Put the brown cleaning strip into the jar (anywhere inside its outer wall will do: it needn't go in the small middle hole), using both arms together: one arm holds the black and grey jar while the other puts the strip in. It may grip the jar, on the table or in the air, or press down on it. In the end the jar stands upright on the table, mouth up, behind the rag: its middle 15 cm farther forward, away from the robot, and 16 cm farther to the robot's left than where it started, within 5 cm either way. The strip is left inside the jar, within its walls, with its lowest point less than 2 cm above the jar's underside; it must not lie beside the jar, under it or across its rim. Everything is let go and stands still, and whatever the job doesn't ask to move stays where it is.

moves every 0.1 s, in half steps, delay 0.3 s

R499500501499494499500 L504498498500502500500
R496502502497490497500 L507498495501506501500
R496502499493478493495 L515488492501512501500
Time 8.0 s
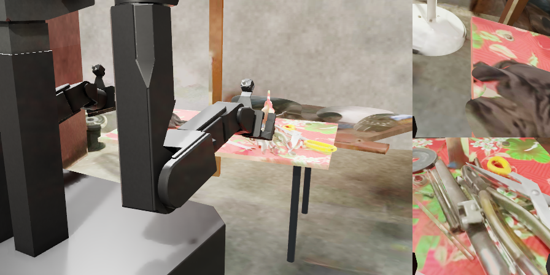C517 R533578533544540580588497453099e485572422 L435577590547538580588471462099e374574485

R490500502490468491495 L519482490502516504500
R496498502487464488492 L528470487506522505500e466494532
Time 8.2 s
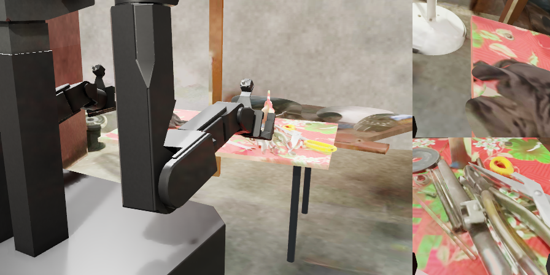C517 R532578533542540581590496456100e487572421 L435577589547538579588471462099e374574485

R495494506488464489495 L535462485507526504500e465494539
R495492512489464488492 L536458487509528505500
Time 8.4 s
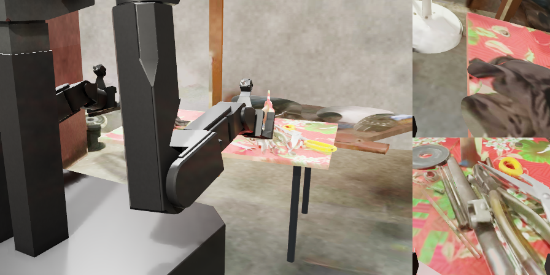C517 R531578533535541584593494464096e490571420 L436577588550540577587471459099e373574486

R494496510489462488495 L538458488507526504500
R496502507488462489493 L539466486507528504500
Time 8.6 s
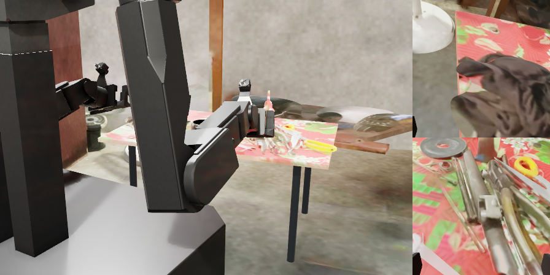C517 R530578533525544586597489477091e497568417 L438575587554540574584473453099e370573488

R500502506488464487500 L537472485507528504500
R499500507488464487493 L535484485506526505500
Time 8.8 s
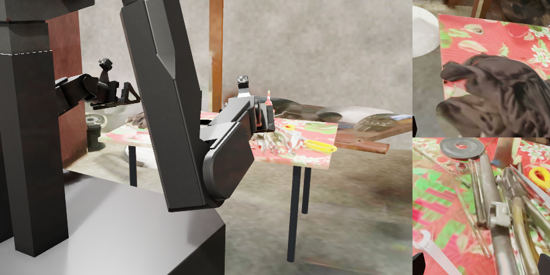C517 R528577534515546588598485491085e505565416 L441572585560540569580476445099e368573492

R495498509488464489495 L536490484506526505500
R499500507488464489492 L537496485506528505500
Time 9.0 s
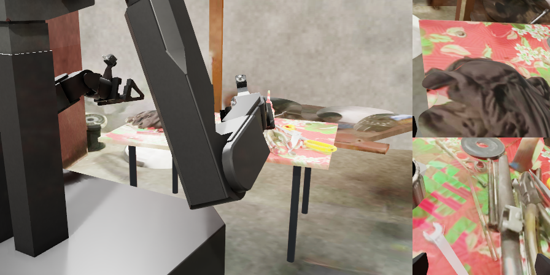C517 R527577534504549587598481506081e512562416 L445570584566540564574478437099e366572495

R499500507488464489495 L535502485503528505500
R502502507487466488493 L532510488502526507500
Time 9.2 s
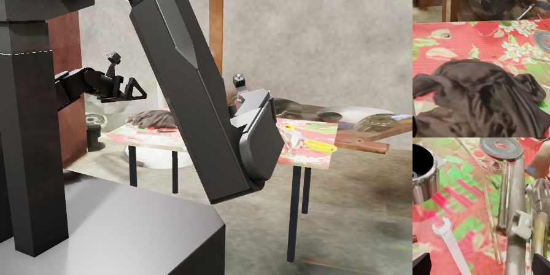C517 R525577534494552585595478520076e519558417 L448568582571540559569480430099e365572498

R500500508488466489500 L533512487505526507500
R499500507488464489492 L535510485503526508500
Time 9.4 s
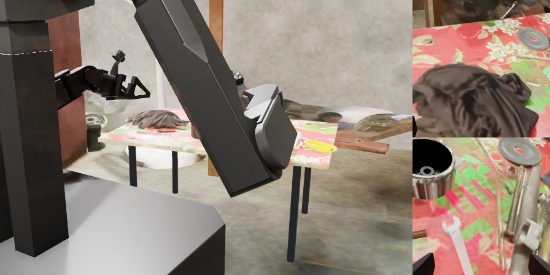C517 R523576535482557581589475537069e527554420 L453567580576540551560483422099e363571503

R500502506488464489495 L532512485502526507500
R502500507489466488493 L533508487503526505500
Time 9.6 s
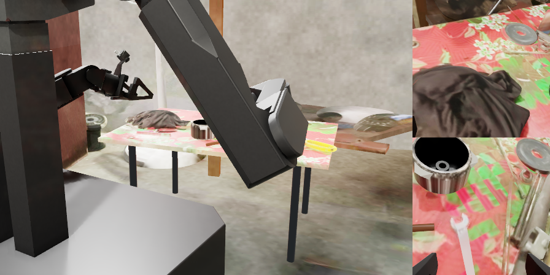C517 R522576535476559577584474547066e531551423 L455567579579540546555485418099e362570506

R502500507488466489500 L532512488502526507500
R500500508488464489492 L533510487502526507500
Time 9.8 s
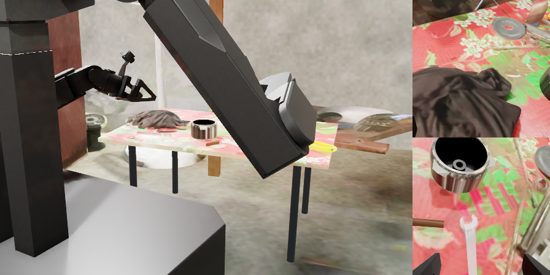C517 R521576535468563570576473559061e535547426 L459567577582542539548487413099e362569509

R505500510488466487495 L532512488503526508500
R506500508488468487493 L530512487503526508500
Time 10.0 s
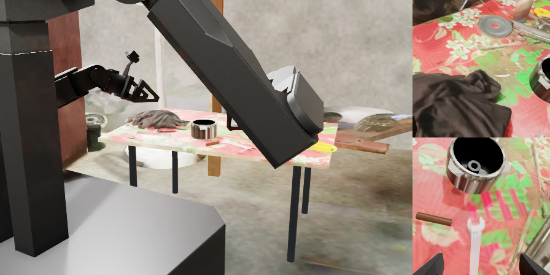C517 R519575535460567563566473570057e539544431 L462568575585542532540489409099e362568513

R500500508489466488500 L529512488502526507500
R498500511488466489492e531448565 L529512488502526507500
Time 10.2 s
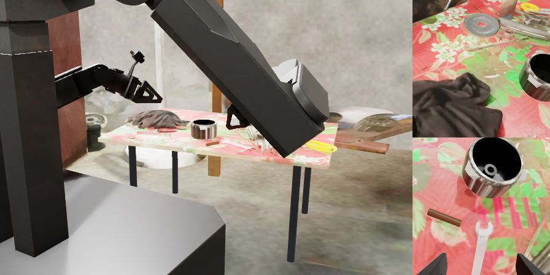C517 R518575536455570555554473580051e543541437 L465568574586544525532491406099e363567518

R488496516490464491495e530440572 L529514488503526508500
R494502510488462487500 L528514487503526508500
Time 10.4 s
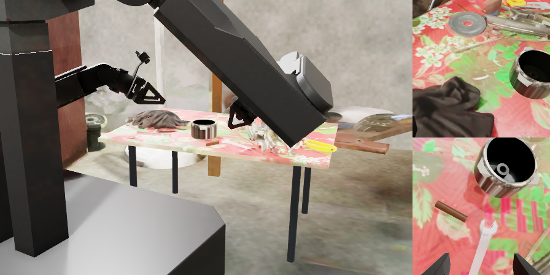C517 R519575535451576543539475589046e546536443 L469568571588545515521493402099e364565523

R492504509488464489500 L529514488502524507500
R482508514490464491500 L529516488500524508500
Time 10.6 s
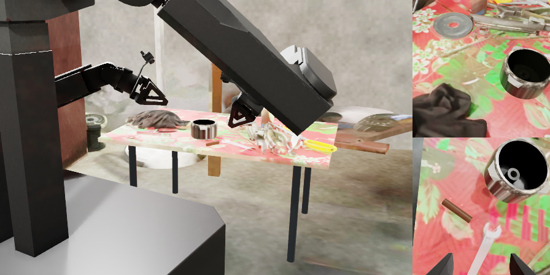C517 R517575536448577537530476592042e548532448 L472568570588547510514495401099e365564526

R477506514490460491500e517414583 L529516488500526508500
R482508511488460487500e513402587 L530514487502526507500
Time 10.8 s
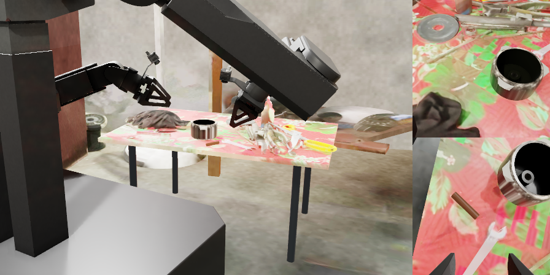C517 R518575535448581526516479597040e550527454 L475569568588548503505497400099e367562530

R499514504488462481500 L529514488502524507500
R497510506492478491500 L518512492500514506500
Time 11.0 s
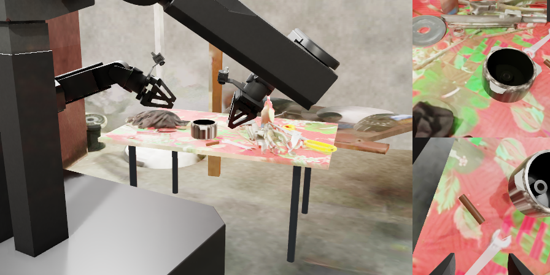C517 R515576536446582516503482598040e551521461 L478570567586550495496498400099e370560534

R490512505494480492500 L517510493499512504500
R493508507494478492500 L520510486499516504500
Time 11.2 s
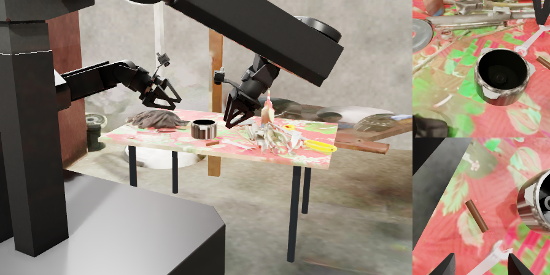C517 R514577537449586503485487598040e553511470 L481571565584553487485500401099e373558539

R495504512494478489500e485446559 L525508487500516503500
R494500516498484493500e487454547 L521502492500510500500
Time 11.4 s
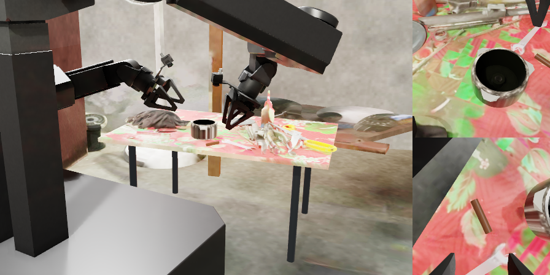C517 R512578536450586498479490597040e552507475 L482571565582554485482500402099e374556542

R499502507495484493500 L516506491500508503500
R502508504494480492500 L516510488499512504500
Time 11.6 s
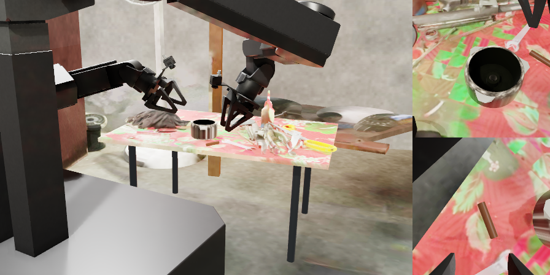C517 R511579537453588492471492595040e551504479 L484572564581555481476501403099e376555543

R496506510494476489500 L521504489500514503500
R492502515495480490500 L517502493499510501500
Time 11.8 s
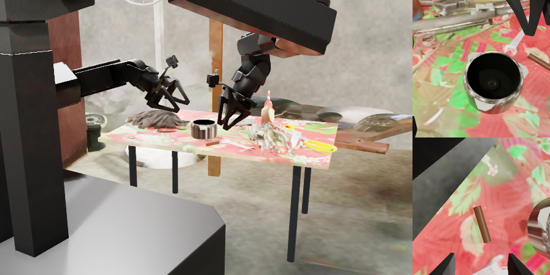C517 R511579537454588489466494594040e550500483 L485572564580556479474500403099e378555545

R496500513498484493500 L512504492499506501500
R503500508500492494500 L509506492
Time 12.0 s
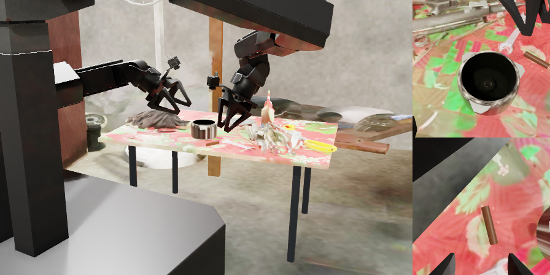C517 R511580536456588484460497592040e548498486 L486572563579557476471501404099e379554546

R506498508 L509504492
R505498510 L507502495
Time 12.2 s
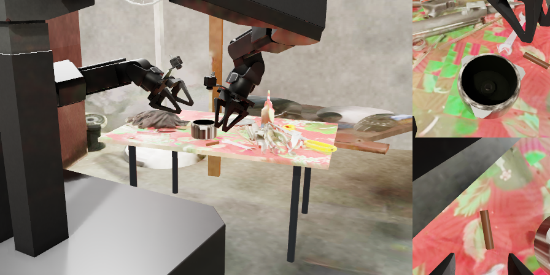C517 R509580537459589479453499588040e546496490 L487573563578558475468501405099e381553547

R505496510 L505500494
R503496508 L505502494
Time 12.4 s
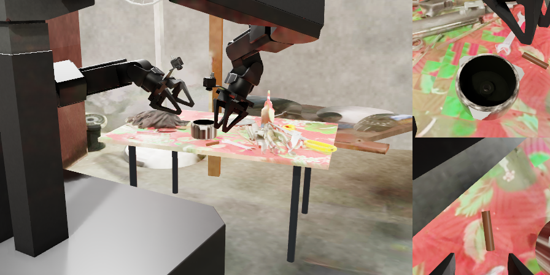C517 R509581537460589478452500588040e546496491 L487573562578558474468501405099e381553547

R503498508 L505502494
R502496510 L505502494
R502496510 L505502494
R502496510 L505502494
R502496510 L504500496
R502496510 L503500500
R503498508
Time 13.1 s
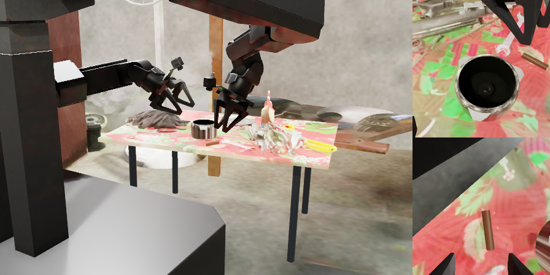C517 R509581537460589478452500588040e546496491 L487573562577558474468500405099e381553547

R503500505
hold
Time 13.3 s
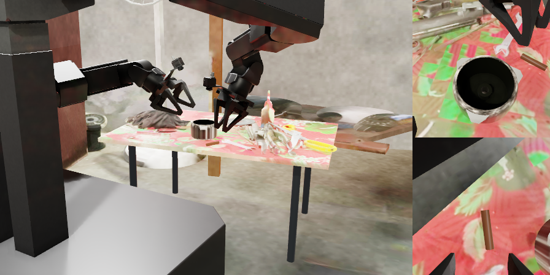C517 R509580537460589478452500588040e545496491 L488573562577558473467500405099e381553547

hold
hold
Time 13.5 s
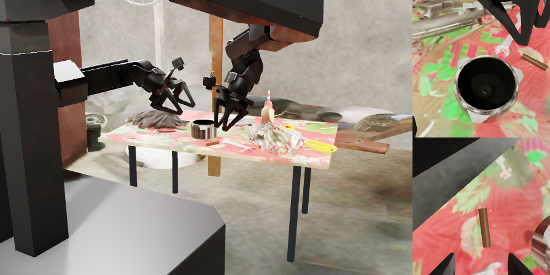C517 R510580538460589479452500588040e545495491 L488573562577558474467500405099e381553547

hold
hold
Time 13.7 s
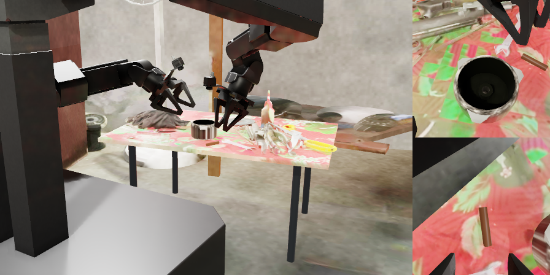C517 R510580538461589479452500588040e545495491 L488573562577558473467500405099e382553547

hold
R494504497500500500493 L505504497
R488508495500500500493 L511508494
R471518487 L525518487
R458528481 L536526484
R456528477496498507500 L525518487
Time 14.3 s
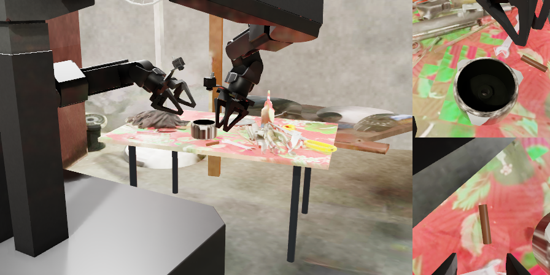C517 R510581538462590479452500588035e545495492 L488573562578557473467500406099e382553547

R460528475496498507500 L521516492
R471524485 L520518499
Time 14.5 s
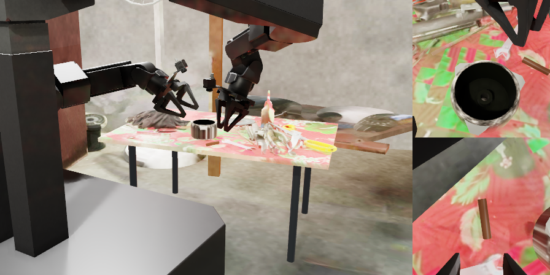C517 R510581539464591481453500588033e545496491 L491575560578557473467501406099e384554546

R468524482497500506500e496518499 L522522493
R473522482496500507500e496512502 L515514492
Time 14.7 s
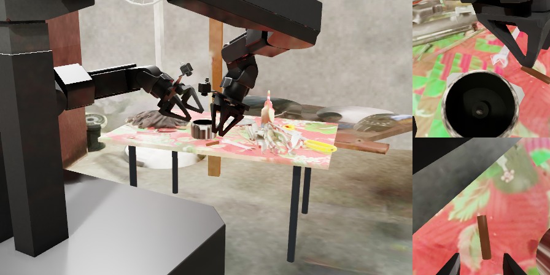C517 R507584537464591480452501588033e545499491 L494577558577557473466500406099e387554546

R484520485 L510514498
R489518488 L510514501
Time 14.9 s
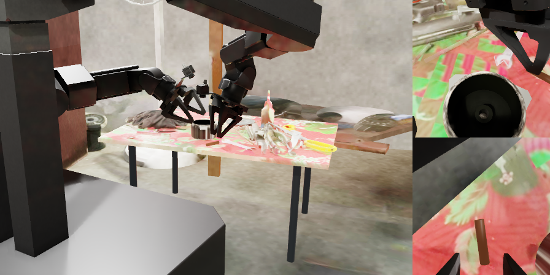C517 R506585537463591480453500588033e545500491 L496578558578557473467501406099e389554545

R489520488 L511512497
R488524487 L511510497
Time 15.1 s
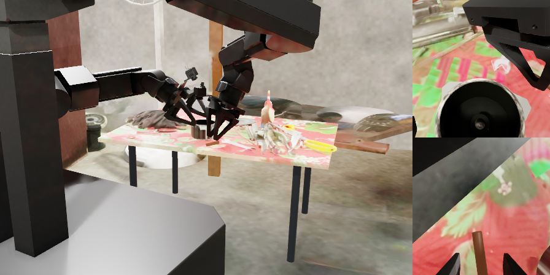C517 R504586536462590480453499588033e544501491 L498579557577557473466500406099e390554545

R489524485 L507510501
R489524485 L507510501
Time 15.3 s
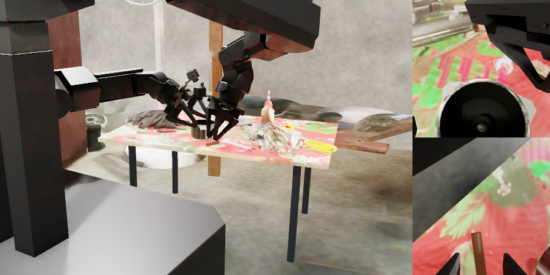C517 R504586536462590481452499588033e544501491 L499581557577557473467500406099e391555545

R492522488 L507510501
R492520488 L506506500
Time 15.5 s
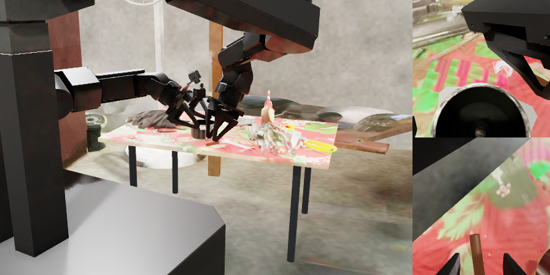C517 R503587536462590480452499588033e544501492 L500582556577557473467500406099e392555545

R492518485
R492516485
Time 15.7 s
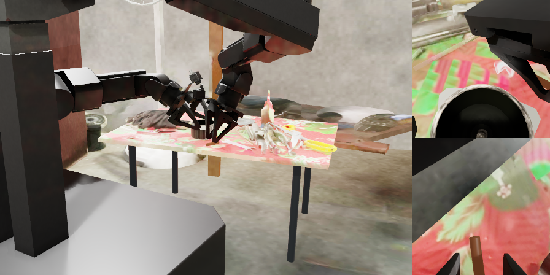C517 R503588536462590480452499588033e544502492 L501582556577557473467500406099e393555545

R492516485
R492514485
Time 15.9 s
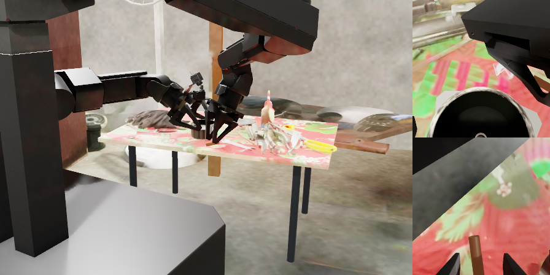C517 R503588536462590480452499588033e544502492 L501582556577557473467500406099e393555544

R492514485
R491514486
R491514486
R492514485
R492514485
R492514485
R492514485
R492514485
R494510489
R497504495
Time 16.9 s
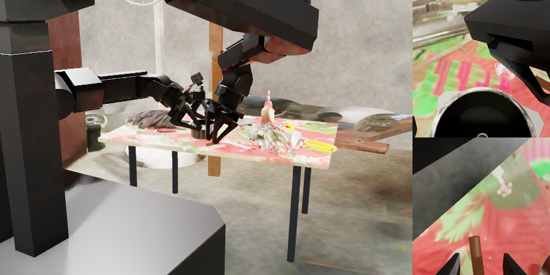C517 R503589536462590480452499588033e543502492 L501583556577557473467500406099e393555544

hold
hold
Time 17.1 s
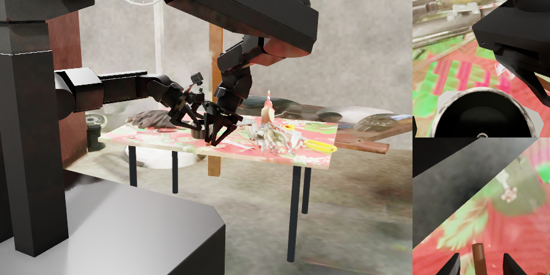C517 R503590535461590479452500588033e543503492 L501583556577557473467500406099e393555544

R499502499500500500495 L499500501500500500495
R499502499500500500495 L499500501500500500495
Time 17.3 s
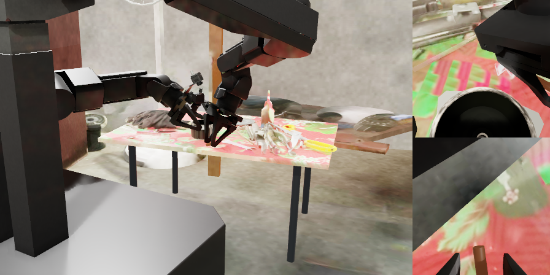C517 R503590535461590479452500588033e543503492 L501583556577557473467500406099e393555544

R499500499500500500492 L499500501500500500492
R499500499500500500492 L499500501500500500492
R499500499500500500492 L499500501500500500492
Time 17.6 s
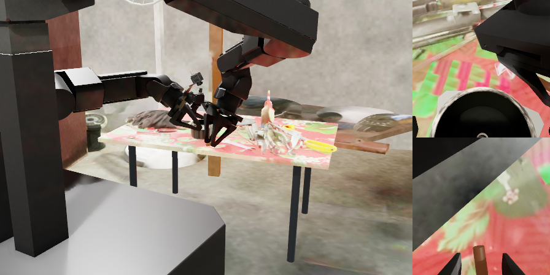C517 R503590535461590479452500588029e543503492 L501583556577557473467500406096e393555544

R499500499500500500492 L499500501500500500492
R499500499500500500492 L499502501500500500492
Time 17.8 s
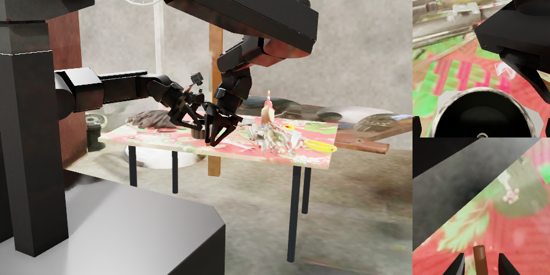C517 R503590535461590479452500588023e543503492 L501583556577557473467500406090e393555544

R499500499499500501494 L499502501500500500492
R497500500500500503495 L499502501500500500492
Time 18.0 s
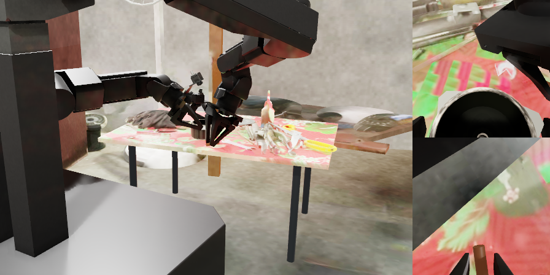C517 R503590535461590479452500588017e543503492 L501583556577557473467500406084e393555545

R500500500500500500495 L500500500500500500492
R499500499500500500495 L499500499500500500495
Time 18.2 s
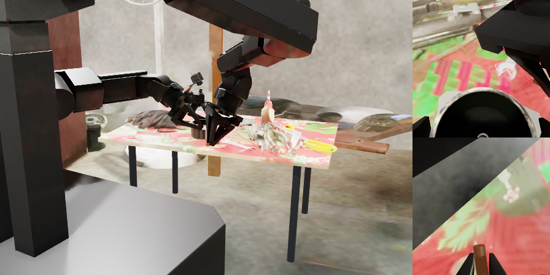C517 R503590535461590479452500588010e543503492 L501583556578557473467500406077e393555545

R499500499500500500495 L499500499500500500495
L499500499500500500506
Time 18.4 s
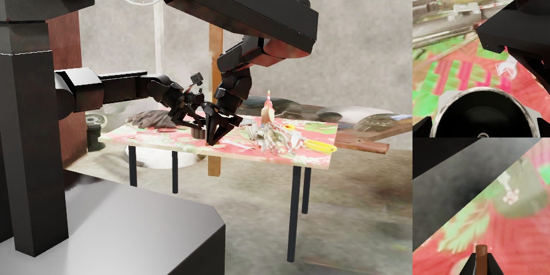C517 R502590535461590479452500588007e543503492 L501583556578557473467500406075e393555545

hold
hold
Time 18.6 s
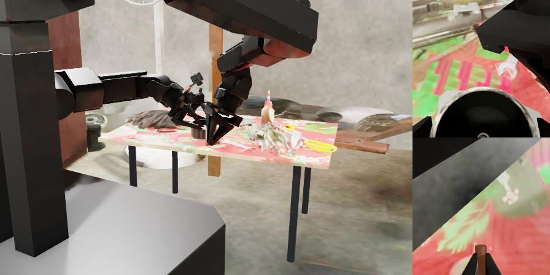C517 R503590535461590479452500588005e543503492 L501583556578557473467500406075e393555545

R501492499499506501506
R504484496496510502500
R505466494492520506500
R515452492491530508500
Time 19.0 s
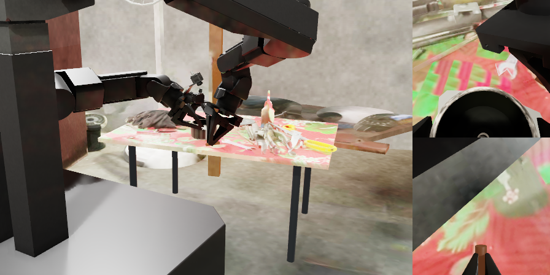C517 R503590535461590479453500588005e543503492 L501583556578557473467500406075e393555545

R519454503492536506500
R513460509491538508500e516500476
